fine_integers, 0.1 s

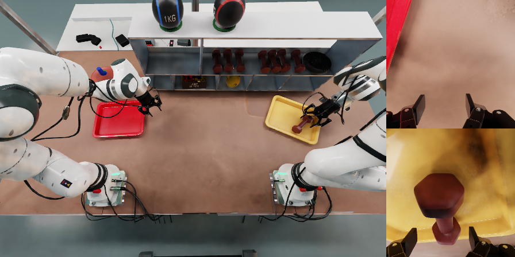R 316 -686 58, -38 56 -74, -78 -62 -7, 77. L 375 259 101, -21 -27 -94, 54 -83 12, 63. Camera -46 20 935, 35 1 -94, 0 -100 -1
31611,-68626,5766,-23747,11164,8777,7662,37492,25937,10055,27937,8021,-4190,6253

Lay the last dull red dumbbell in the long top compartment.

30800,-67317,3502,-23828,10843,8830,7600,37489,25928,10045,27937,8019,-4205,6250
